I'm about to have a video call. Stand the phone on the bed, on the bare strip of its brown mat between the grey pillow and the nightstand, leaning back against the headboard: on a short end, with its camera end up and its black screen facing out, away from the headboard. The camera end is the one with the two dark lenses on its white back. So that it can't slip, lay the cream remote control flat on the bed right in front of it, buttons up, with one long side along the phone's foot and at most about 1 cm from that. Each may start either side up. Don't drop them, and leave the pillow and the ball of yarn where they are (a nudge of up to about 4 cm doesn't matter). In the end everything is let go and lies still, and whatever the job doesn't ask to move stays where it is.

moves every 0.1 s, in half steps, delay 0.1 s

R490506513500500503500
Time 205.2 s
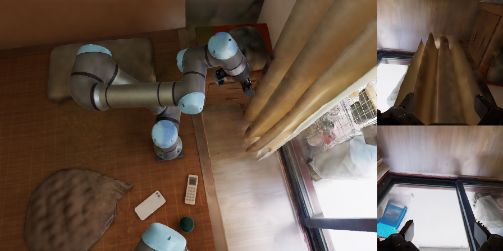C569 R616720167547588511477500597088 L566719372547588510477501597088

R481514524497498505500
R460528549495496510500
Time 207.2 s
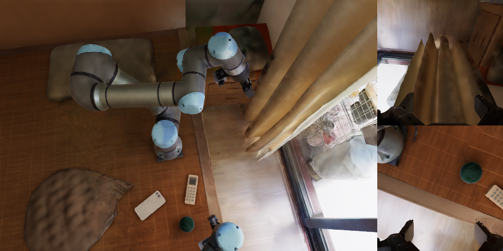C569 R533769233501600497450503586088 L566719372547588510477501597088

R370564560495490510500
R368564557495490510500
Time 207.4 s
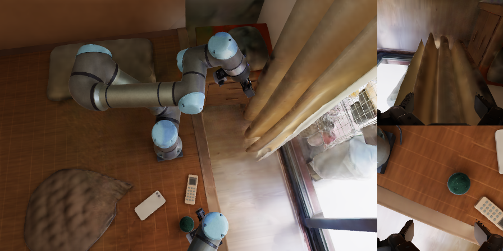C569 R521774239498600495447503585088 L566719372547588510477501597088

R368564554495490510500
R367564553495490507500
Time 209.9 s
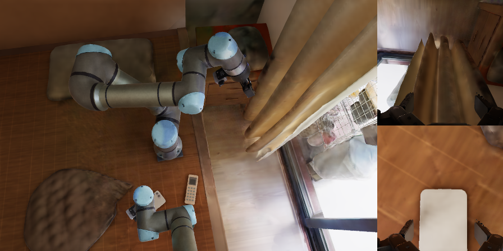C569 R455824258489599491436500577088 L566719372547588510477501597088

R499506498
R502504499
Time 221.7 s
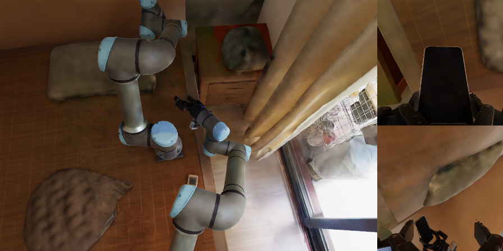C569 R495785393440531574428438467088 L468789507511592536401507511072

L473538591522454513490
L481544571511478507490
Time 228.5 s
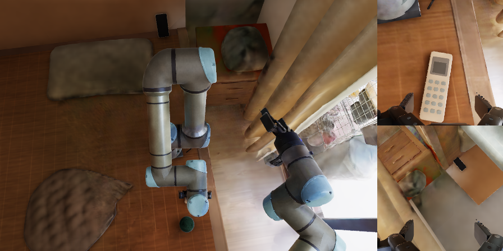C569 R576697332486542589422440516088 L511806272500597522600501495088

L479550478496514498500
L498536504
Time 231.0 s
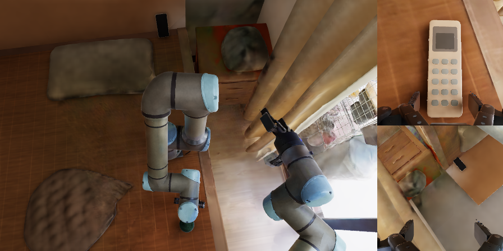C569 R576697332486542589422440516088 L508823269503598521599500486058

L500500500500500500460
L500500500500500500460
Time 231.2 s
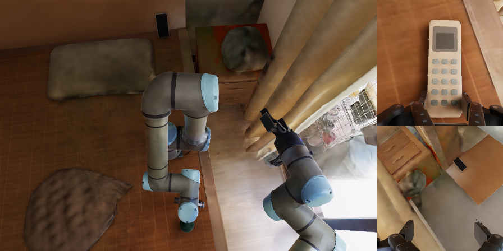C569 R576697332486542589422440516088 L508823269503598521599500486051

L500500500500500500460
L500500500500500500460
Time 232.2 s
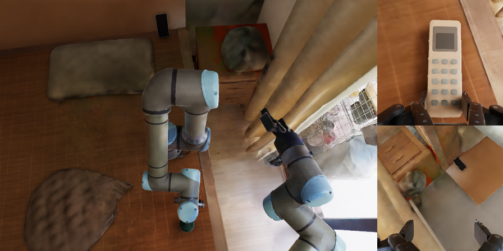C569 R576697332486542589422440516088 L509820270503598521599500486051

L546448585506478513490
L554464614506472516490
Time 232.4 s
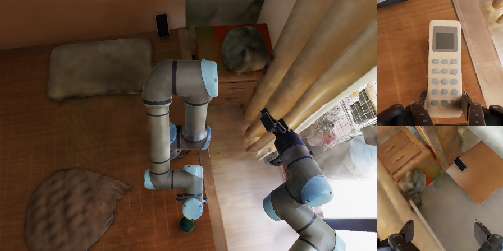C569 R576697332486542589422440516088 L512814274500597522599503490051

L556484641507464520490
L548492646506462519490
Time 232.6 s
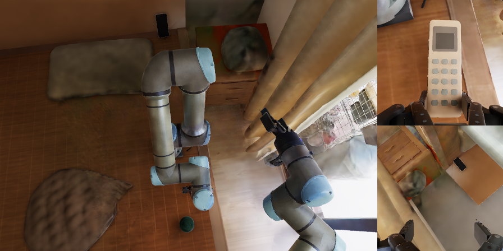C569 R576697332486542589422440516088 L517811285492597524600508500051

L537500649504460517490
L533500650503460516490
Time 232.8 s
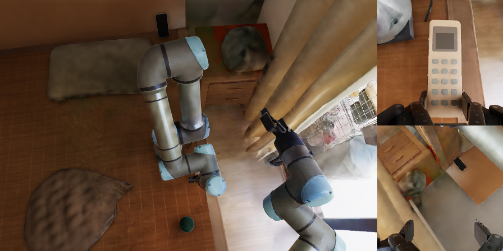C569 R576697332486542589422440516088 L522811302481595524598515515051

L526502651503462513490
L523500654503462513490
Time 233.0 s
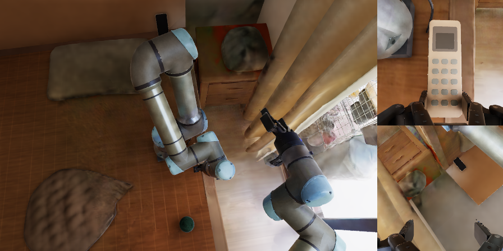C569 R576697332486542589422440516088 L524811312476594523595518524051

L516500655503464510490
L513496654505464509490
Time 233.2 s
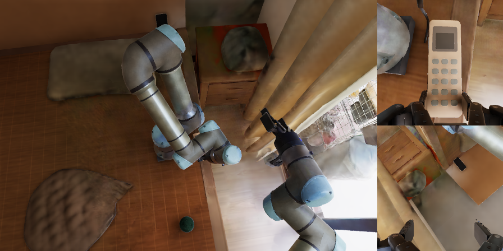C569 R576697332486542589422440516088 L526811330468593520590522539051

L506494652506466508490
L503492652505464506490
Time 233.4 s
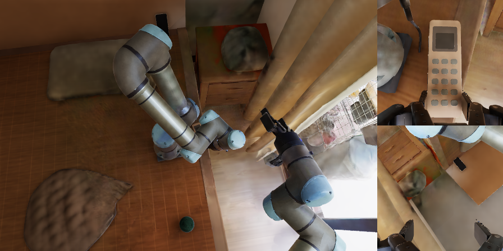C569 R576697332486542589422440516088 L527811340465592519586523546051

L494490654505466506490
L492488654505466503490
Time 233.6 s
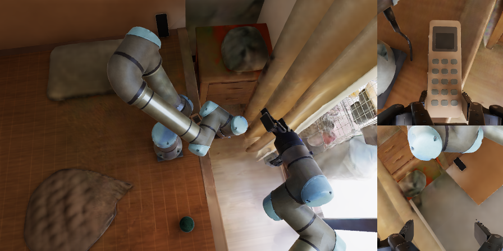C569 R576697332486542589422440516088 L527810354461591516580524556051

L484488655507466502490
L480488653506464500490
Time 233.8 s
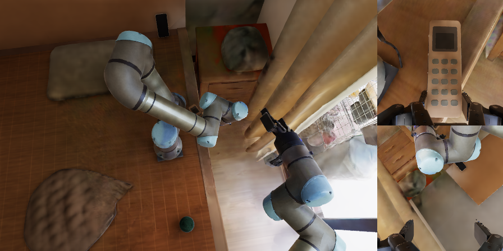C569 R576697332486542589422440516088 L525808371458590513571524566051

L476488651506464500490
L472488650504466499490
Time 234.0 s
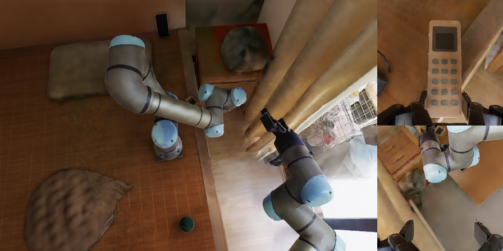C569 R576697332486542589422440516088 L523807385457590509563523574051

L466490649506468498490
L462490650506468498490
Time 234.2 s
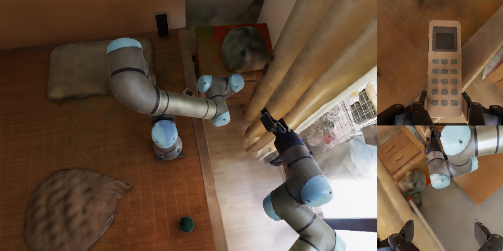C569 R576697332486542589422440516088 L521807395456590507557521579051

L459490650506468498490
L456492650506468498490
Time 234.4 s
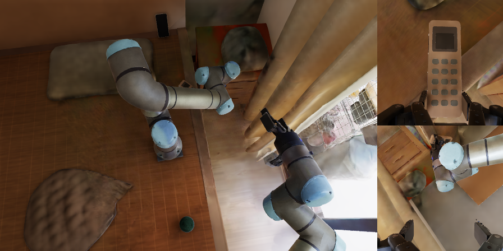C569 R576697332486542589422440516088 L517806408456590504549520585051

L452494648506470495490
L452496648506470495490
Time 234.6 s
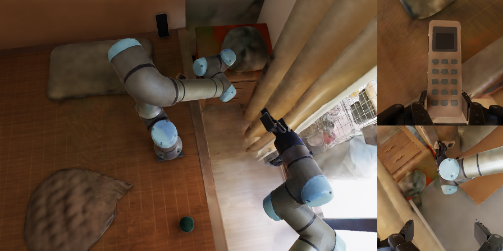C569 R576697332486542589422440516088 L513805421457590502540518590051

L452498648505470493490
L452498648505470493490
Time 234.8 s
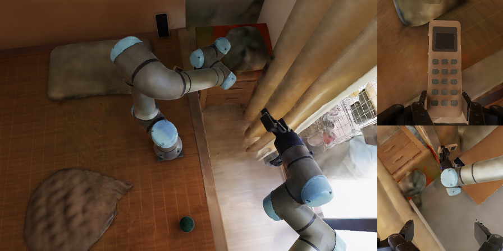C569 R576697332486542589422440516088 L509805435459591499532515593051

L449500648506472492490
L449500648508472491490
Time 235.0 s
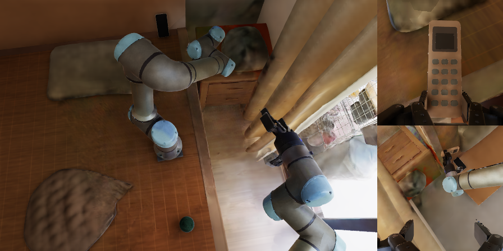C569 R576697332486542589422440516088 L505805448461592497524513596051

L448504646508472491490
L448504646508470488490
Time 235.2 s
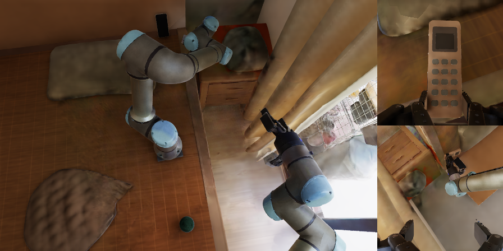C569 R576697332486542589422440516088 L499805464465593496513509599051

L447508645508472488490
L444510644508472485490
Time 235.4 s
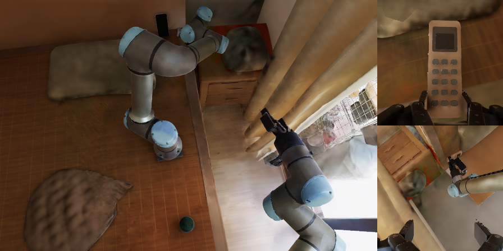C569 R576697332486542589422440516088 L494805477469595495504506600051

L440518643507474486490
L436522641507474486490
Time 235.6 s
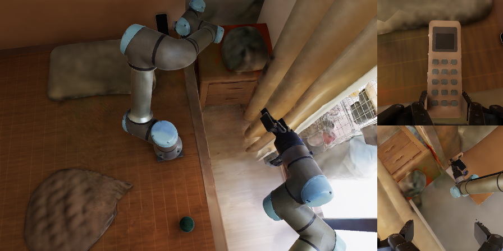C569 R576697332486542589422440516088 L490806487472596495498504600051

L443536619507480489490
L449546598506484492490
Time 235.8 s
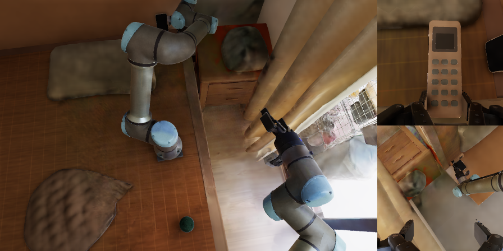C569 R576697332486542589422440516088 L483809502477597495489502599051

L469552563505492496490
L481550542
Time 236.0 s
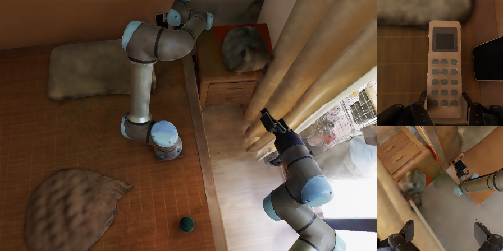C569 R576697332486542589422440516088 L480812508479598496486501599051

L494532515
L496514508
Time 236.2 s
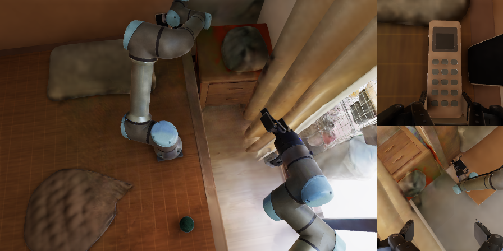C569 R576697332486542589422440516088 L479816511479598497485500599051

hold
hold
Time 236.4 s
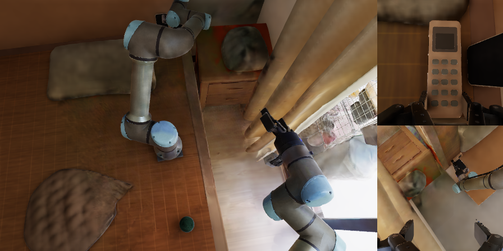C569 R576697332486542589422440516088 L479817511479598497485500599051

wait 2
L500506503
L498512504
L498518507
L498520510
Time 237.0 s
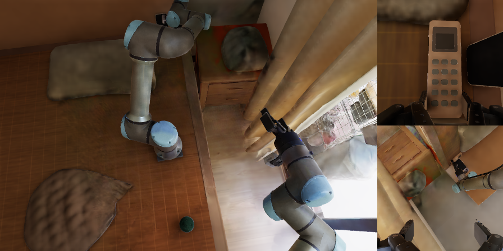C569 R576697332486542589422440516088 L479819512479598497485500599051

L499518511
L499516511
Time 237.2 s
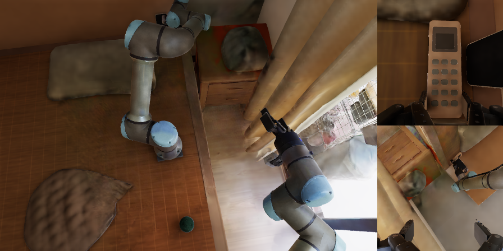C569 R576697332486542589422440516088 L479820512479598497485500599051

L498510510
L498508510
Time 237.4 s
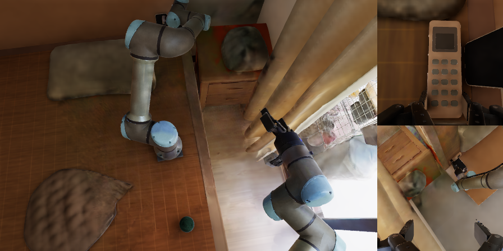C569 R576697332486542589422440516088 L479821513479598497485500599051

L496502508
L498502507
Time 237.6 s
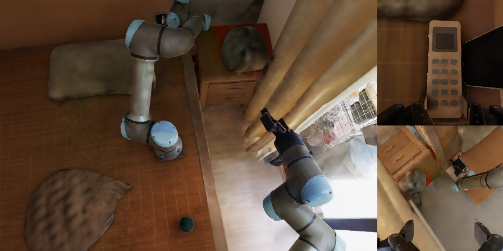C569 R576697332486542589422440516088 L478822514479598497485500599051

hold
hold
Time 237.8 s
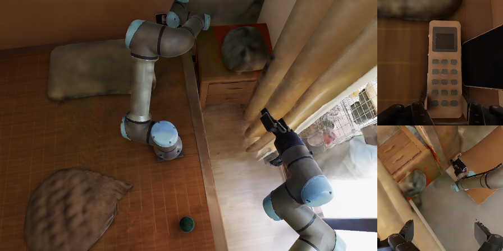C569 R576697332486542589422440516088 L478822515479598497485500599051

hold
hold
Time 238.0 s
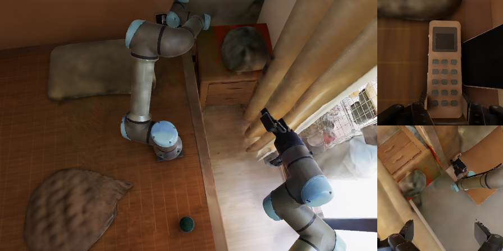C569 R576697332486542589422440516088 L478822515479598497485500599051

L499500498500498500520
L500500500500498500520
